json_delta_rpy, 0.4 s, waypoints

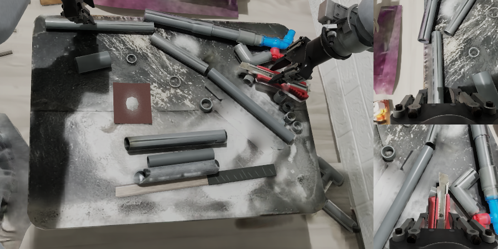R 590 -228 41, 9 31 -95, 94 -33 -1, 31. L 709 158 71, 21 -37 -90, -98 -1 -22, 35. Camera 156 193 863, 35 -24 -90, -10 -97 22

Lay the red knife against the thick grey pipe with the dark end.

{"right": {"position": {"x": -34.5, "y": 80.3, "z": 26.3}, "rotation": {"roll": -1.0, "pitch": -0.8, "yaw": 10.4}, "grip": 0.00}, "left": {"position": {"x": -0.1, "y": -0.2, "z": 0.0}, "rotation": {"roll": 0.0, "pitch": -0.1, "yaw": 0.1}}}
